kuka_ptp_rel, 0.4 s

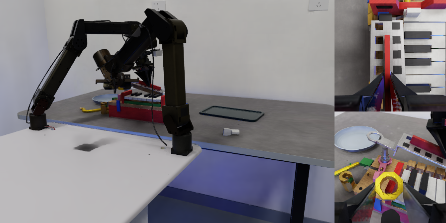R joints 76 94 56 2 49 28, 236 65 149, 84 31 -43, 35 -94 1, 34. L joints -36 124 123 -77 14 52, 347 -5 150, -1 -31 -95, -100 1 1, 7. Camera -817 -631 371, 88 40 -26, 41 -91 -1

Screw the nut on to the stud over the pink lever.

R: PTP_REL {A1 0.68, A2 2.95, A3 2.79, A4 -1.01, A5 0.53, A6 0.95}
R: GRIP(0.0)
L: PTP_REL {A1 -0.05, A2 -0.14, A3 -1.23, A4 0.98, A5 0.03, A6 -0.17}
L: GRIP(0.0)
